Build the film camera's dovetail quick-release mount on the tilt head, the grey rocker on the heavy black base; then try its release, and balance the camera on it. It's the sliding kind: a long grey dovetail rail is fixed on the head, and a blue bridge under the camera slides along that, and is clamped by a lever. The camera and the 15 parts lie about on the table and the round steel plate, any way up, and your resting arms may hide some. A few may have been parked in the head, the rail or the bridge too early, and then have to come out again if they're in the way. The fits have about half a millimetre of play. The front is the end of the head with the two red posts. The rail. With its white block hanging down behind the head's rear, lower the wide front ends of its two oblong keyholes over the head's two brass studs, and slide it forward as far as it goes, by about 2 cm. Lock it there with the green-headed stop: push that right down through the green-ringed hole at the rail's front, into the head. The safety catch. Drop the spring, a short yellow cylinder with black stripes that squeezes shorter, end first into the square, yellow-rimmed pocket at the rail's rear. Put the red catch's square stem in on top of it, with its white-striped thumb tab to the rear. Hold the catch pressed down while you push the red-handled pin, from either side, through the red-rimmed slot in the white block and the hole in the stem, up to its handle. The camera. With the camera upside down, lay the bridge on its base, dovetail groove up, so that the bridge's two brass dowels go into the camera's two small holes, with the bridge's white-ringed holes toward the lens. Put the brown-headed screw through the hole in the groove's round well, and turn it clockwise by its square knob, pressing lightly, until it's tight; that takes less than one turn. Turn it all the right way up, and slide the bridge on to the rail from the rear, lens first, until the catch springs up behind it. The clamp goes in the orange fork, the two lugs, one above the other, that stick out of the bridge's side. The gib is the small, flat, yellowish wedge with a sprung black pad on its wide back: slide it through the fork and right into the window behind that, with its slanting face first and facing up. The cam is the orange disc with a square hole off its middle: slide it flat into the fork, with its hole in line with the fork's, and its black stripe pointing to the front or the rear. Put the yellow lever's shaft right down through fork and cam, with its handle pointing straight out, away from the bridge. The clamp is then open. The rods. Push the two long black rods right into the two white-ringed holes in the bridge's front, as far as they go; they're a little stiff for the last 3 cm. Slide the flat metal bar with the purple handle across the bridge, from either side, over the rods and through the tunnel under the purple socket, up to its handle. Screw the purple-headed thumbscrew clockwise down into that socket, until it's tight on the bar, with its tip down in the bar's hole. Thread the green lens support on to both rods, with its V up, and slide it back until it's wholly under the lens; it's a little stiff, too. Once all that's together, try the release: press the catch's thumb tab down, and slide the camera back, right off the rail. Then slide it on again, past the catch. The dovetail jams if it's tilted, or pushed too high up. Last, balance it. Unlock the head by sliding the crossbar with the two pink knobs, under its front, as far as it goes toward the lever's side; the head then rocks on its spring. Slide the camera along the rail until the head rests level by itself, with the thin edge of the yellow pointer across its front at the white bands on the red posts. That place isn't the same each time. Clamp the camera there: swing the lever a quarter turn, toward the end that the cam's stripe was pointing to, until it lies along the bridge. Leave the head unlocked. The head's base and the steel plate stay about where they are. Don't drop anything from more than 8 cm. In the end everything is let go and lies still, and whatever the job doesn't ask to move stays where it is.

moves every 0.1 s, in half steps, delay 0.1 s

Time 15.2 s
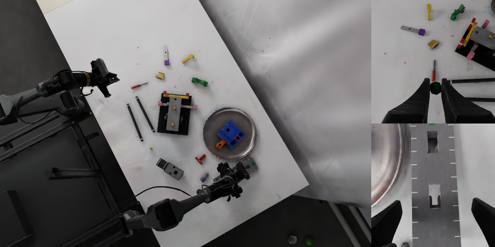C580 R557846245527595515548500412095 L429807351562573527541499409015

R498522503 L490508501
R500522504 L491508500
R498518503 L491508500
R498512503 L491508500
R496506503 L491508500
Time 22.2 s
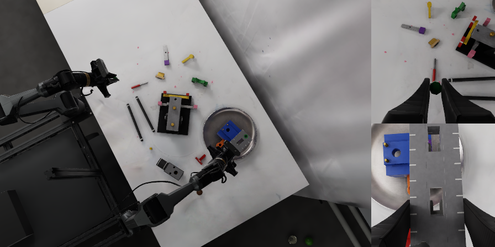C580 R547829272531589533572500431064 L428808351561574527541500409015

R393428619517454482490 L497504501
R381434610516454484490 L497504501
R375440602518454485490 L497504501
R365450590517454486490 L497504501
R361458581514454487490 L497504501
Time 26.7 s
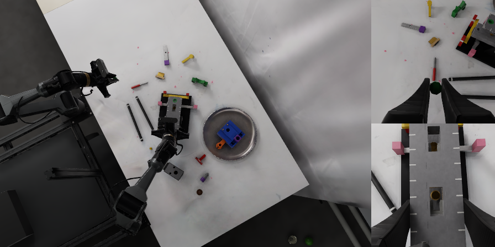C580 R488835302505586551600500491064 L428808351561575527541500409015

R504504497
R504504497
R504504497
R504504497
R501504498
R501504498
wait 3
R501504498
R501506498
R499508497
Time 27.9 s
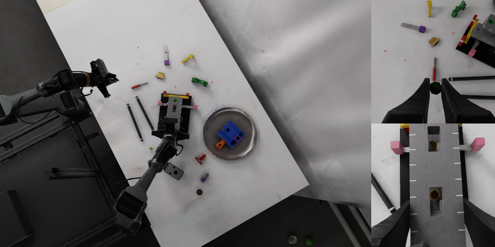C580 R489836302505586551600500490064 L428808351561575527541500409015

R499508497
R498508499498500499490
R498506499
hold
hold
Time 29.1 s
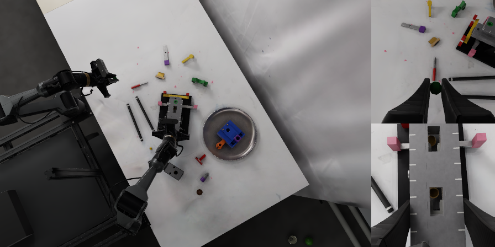C580 R489838301505586550599500490064 L428808351561575527541500409015

R497506501
R497506501
R497506501
R497506501
R497506501
R497506501
R497506501
R498504499
R498504499
R498504499
R498504499
R499504497
R497504496
R497504496
R497504496
R499504497
R499504497
R497504496
R497504496
R499504497
R497504496
R497504496
R499504497
R499504497
R497504496
R497504496
R497500496
R497498496
R497496498
R497494498
R496494495
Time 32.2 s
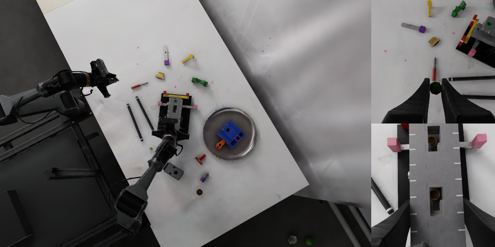C580 R489838302506586550599499490064 L428808351561575527541500409015

R496494495
R497494496
R497494496
R496494495
R495494497
R497494496
R497494496
R497494496
R496494495
R495494497
R497496498
R497496496
R497496496
R497496496
R497496498
R497496498
R497496498
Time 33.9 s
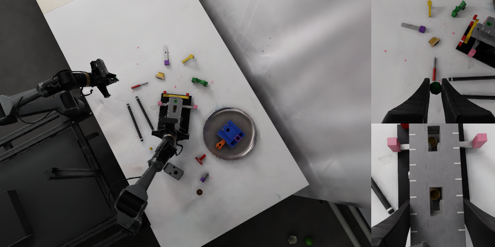C580 R489838302506587550599500489064 L428808351561575527541500409015

R498494499
R500494500
R500494500
R500494500
R500494500
R500494500
R500494500
R502496501
R502498501502498501490
R503498502
R503500502
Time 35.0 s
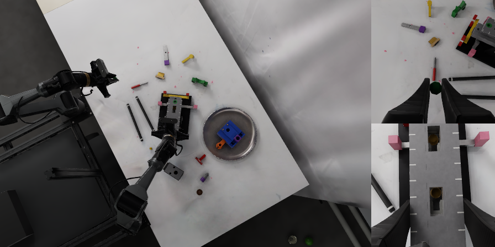C580 R488838301505587549600500491064 L428808351561575527541500409015

R503500502
R503500502
R503500502
R503500502
R503500502
R503500502
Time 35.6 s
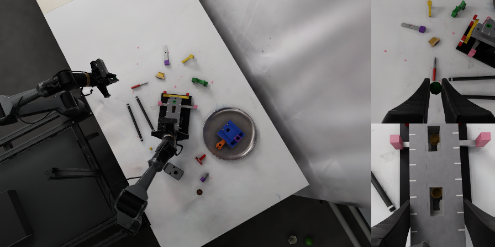C580 R488838301504587549600500492064 L428808351561575527541500409015

R503500502
R503500502
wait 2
R503506502
R503512504
R503514504503500499490
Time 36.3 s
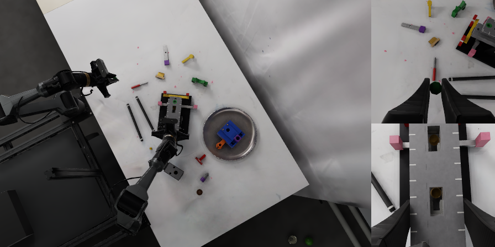C580 R488839301504587549600501491064 L428808351561575527541500409015

R503518502
R502522501
R503520499
R503514499
R502508501
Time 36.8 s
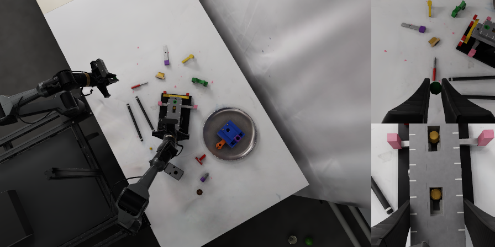C580 R488841302503586550600501491064 L428808351561575527541500409015

R501506498
R501506498
R501506498
R501506498
R501506498
R501506498
R501506498
R501506498
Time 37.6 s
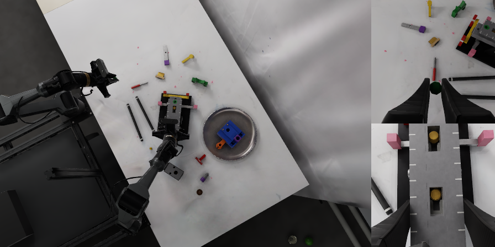C580 R488841302503586551600501491064 L428808351561575527541500409015

R501506498
R501506498
R501504498
R501504498
R501504498
R501506498
R501506498
R501504498
R501504498
R500504500
R501504498
R501504498
R500504500
R501504498
R501504498
R496510495496500500490
R493512492494498503490
R491514491493498505490
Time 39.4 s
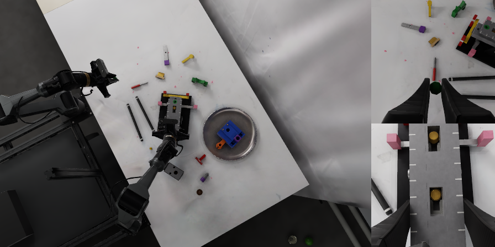C580 R488841302504586551600501491064 L428808351561575527541500409015

R492514498493498505490
R494514503493498505490
R493514505492498502490
R494514510494498503490
R496514511494500503490
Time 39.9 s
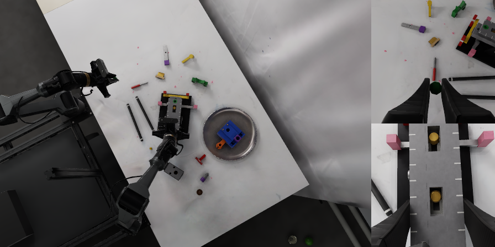C580 R488841303504586550600501491064 L428808351561575527541500409015

R496514511494500503490
R497514514494500503490
R497514514494498503490
R497514514495498504490
R494514506494498503490
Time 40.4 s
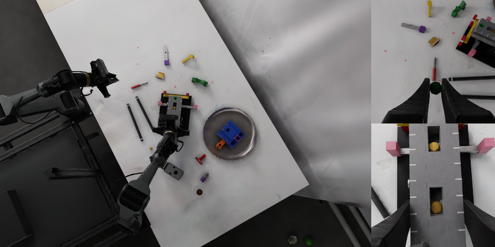C580 R489841306504587550600501491064 L428808351561575527541500409015

R496514503
R496514503
R496514503
R496514503
R496514503
R496514503
R496514503
R499502502499498502490
R503490499502498501490
R501492498500498500530
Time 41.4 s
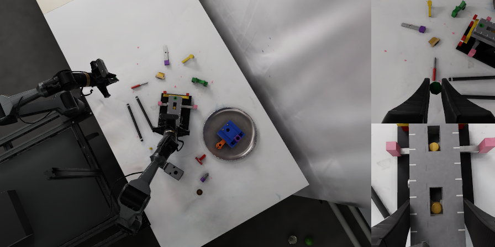C580 R489841306503587549600501491064 L428808351561575527541500409015

R498494499500498500530
R500492500500498500522
R498494499
R498494499
R498494499
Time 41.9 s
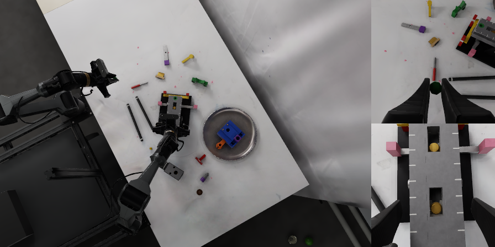C580 R489841306503587549600501492094 L428808351561575527541500409015

R498494499
R498474487 L520490502500504500490
R496456475 L540478502499506502490
R493434459 L579464503499510502490
R489428446 L609462501497514505490
R494428442496502503500 L633470496494514506490
R500430443496506503500 L647478490494514506490
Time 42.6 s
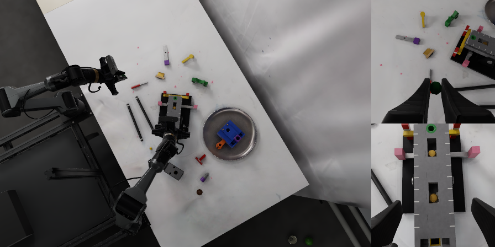C580 R489830302505585552600500491094 L441802352562575523535500406015

R515434424500518500500 L651498479495514509490
R528436404503528499500 L651510472495514509490
R534440377503538499500 L645530462497514510490
R535446359503546499500 L640544454497514510490
R526456345503550499500 L627562445496514511490
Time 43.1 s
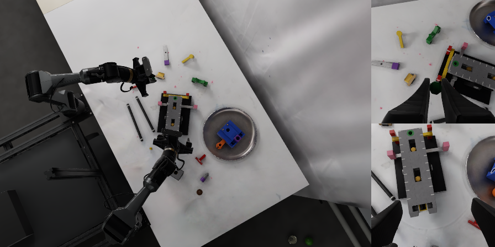C580 R495814285516582555596498473094 L473803347559580514525499403015

R519466339503554499500 L617572442498512512490
R507482335503556499500 L582578447497510514490
R498492334504558500500 L552580456497506517490
R487506337505560498500 L524576472499504511490
R482516343507560499500 L511572488499502506490
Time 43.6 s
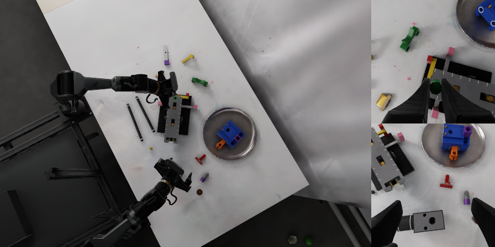C580 R499807253540577549578498438094 L492818337551585508516500401015

R480524368504552500500 L505546496
R481526391504544500500 L502526497
R484520434502526501500 L500512496
R490514465498514503500 L500506496
R493508484496504503500 L500508496
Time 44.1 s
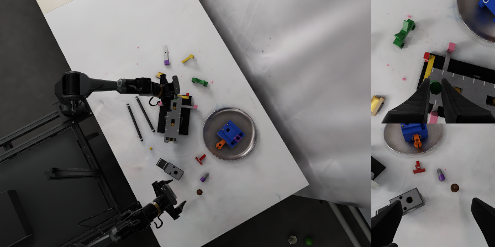C580 R496809231556573539556501417094 L493825336550586508516500401015

R494506490495502504500 L499508497
R494506490495502504500 L499508497
R494508490495502504500 L499508497
R494508490495502504500 L499508497
R493508492495500504500 L500508496
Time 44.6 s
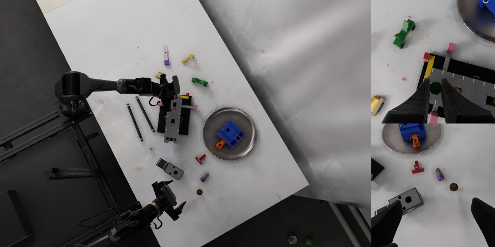C580 R496809231557573538555501416094 L493825336550586508516500401015

R493508492495500504500 L499506497
R493508492495500504500 L499506497
R493508492495500504500 L499506497
R493508492495500504500 L499506497
R493508492495500504500 L499506497
R493508492495500504500 L500506500
R492508493495500504500 L500504500
R494506494
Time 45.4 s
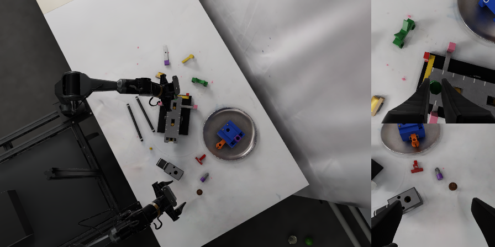C580 R496810230556574537554501416094 L493825336550586508516500401015

R495504497
R496504495
R496504495
R496504495
R495504497
R495504497
R497504496
R497502496
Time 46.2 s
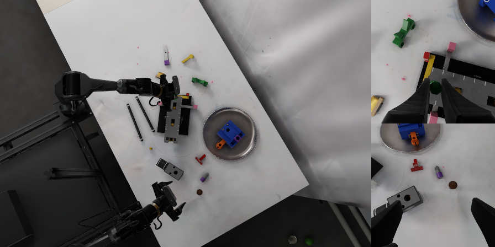C580 R496810230556574537554501416094 L493826336550586508516500401015

R497502496
R497502498 L498506499500496500490
R497502498 L498512499
R497502498 L497516501500494500490
R497502496 L498512499
R497502496 L500506500
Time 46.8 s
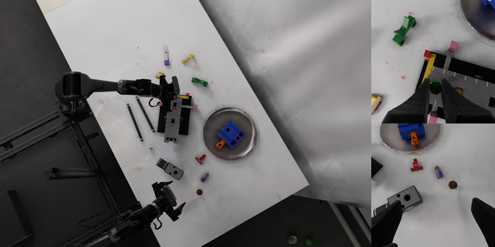C580 R496810230556574537554501416094 L492828336549586509519500402015

hold
hold
hold
L500502500
L500504500
L500506500501498498490
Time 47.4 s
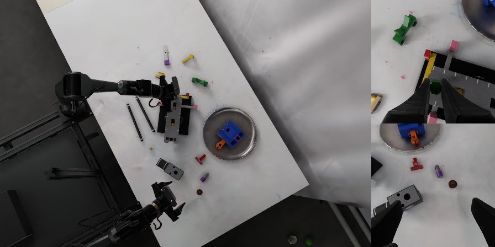C580 R495810230555575536554501416094 L492828336550586509519500402015

L500506500
L500506500
L500506500
L501504498
hold
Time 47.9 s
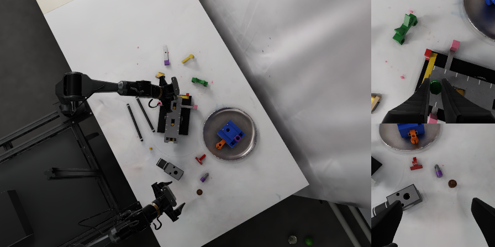C580 R495810229555575536554501416094 L492829337550586510520500402015

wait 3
L500506500
L500512500
L500514500
L500516500
L500516500
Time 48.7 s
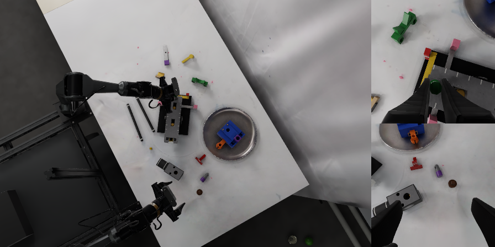C580 R495810229555575536554501416094 L492831336550586510520500402015

L502514501
L500516500
L500516500
L500514500
L500516500
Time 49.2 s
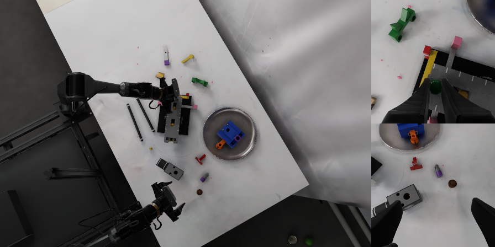C580 R495810229555575536554501416094 L492835336550586510520500402015

L500516500
L500516500
L500510500
L500506500
L500506500
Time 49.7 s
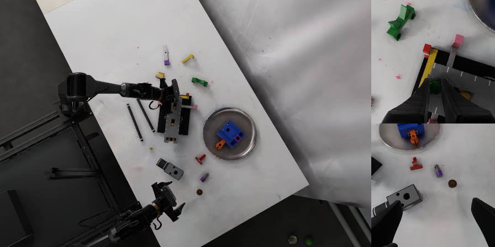C580 R495810229555575536554501416094 L492836336550586510520500402015

L500506500
L500506500
L500506500
L500506500
L500506500
R497504526495484502460 L500502500
R493510549488470505460 L501496498
R480520590480444507460 L501496498501500498515
R468536619472426510473 L499498497500500500515
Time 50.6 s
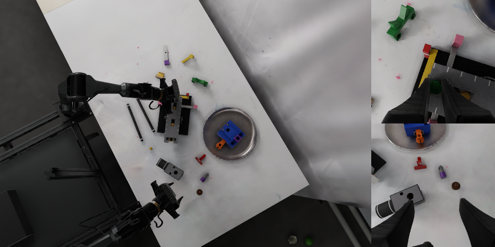C580 R495810234552576539562498422054 L492836336550586511520500402017

R449552637468414512486 L500498500500500500511
R436560640468410512500
R420572632468410512500 L488480498
R407578622471412511500 L474462497
R397586603471418511500 L463440500499500497500
